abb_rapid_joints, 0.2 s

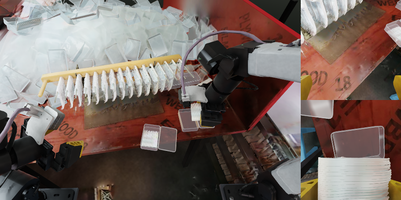R joints 25 85 57 -54 -6 -61, 244 -176 86, 9 16 -98, 100 -5 8, 70. L joints -22 5 22 -53 11 8, 142 221 131, 67 -47 -58, -58 -82 0, 93. Camera -90 6 554, 64 -2 -77, -3 -100 1
T_ROB_R: MoveAbsJ [25.5,84.7,57.4,-54.0,-5.7,-61.4], vmax, fine, tool0;
T_ROB_R: g_MoveTo 69.9;
T_ROB_L: MoveAbsJ [-21.7,4.9,21.8,-53.2,11.3,8.0], vmax, fine, tool0;
T_ROB_L: g_MoveTo 93.2;

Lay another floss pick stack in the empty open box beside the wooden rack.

T_ROB_R: MoveAbsJ [27.0,86.3,56.8,-51.2,-2.1,-67.3], vmax, fine, tool0;
T_ROB_R: g_MoveTo 65.2;
T_ROB_L: g_MoveTo 93.7;
